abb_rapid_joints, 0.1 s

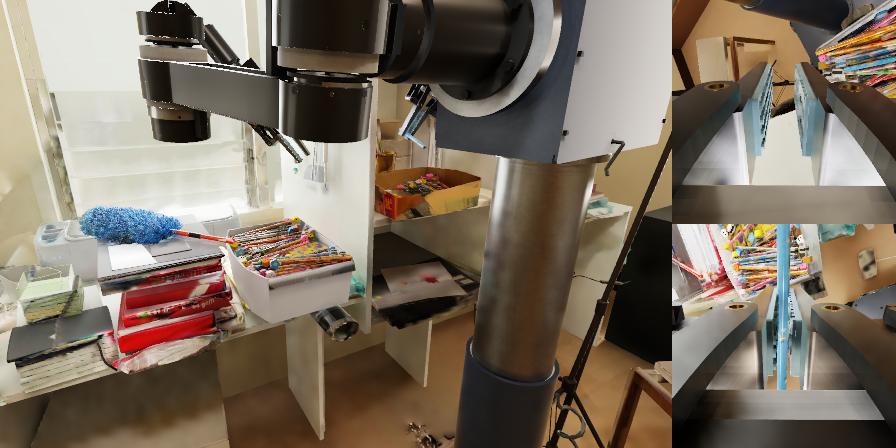R joints 37 63 -108 114 67 112, 274 22 441, 27 45 -85, -38 -77 -52, 5. L joints -7 73 -33 51 -116 12, 417 195 394, -48 -42 -77, 45 63 -63, 13. Camera -302 599 517, 78 -54 -33, -57 -82 0
T_ROB_R: MoveAbsJ [37.0,62.7,-107.8,113.8,67.2,111.8], vmax, fine, tool0;
T_ROB_R: g_MoveTo 5.5;
T_ROB_L: MoveAbsJ [-7.5,72.6,-32.8,51.2,-116.1,11.9], vmax, fine, tool0;
T_ROB_L: g_MoveTo 13.3;

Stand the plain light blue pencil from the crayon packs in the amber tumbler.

T_ROB_R: MoveAbsJ [35.5,63.0,-107.4,109.3,69.2,110.0], vmax, fine, tool0;
T_ROB_R: g_MoveTo 1.7;
T_ROB_L: g_MoveTo 13.2;
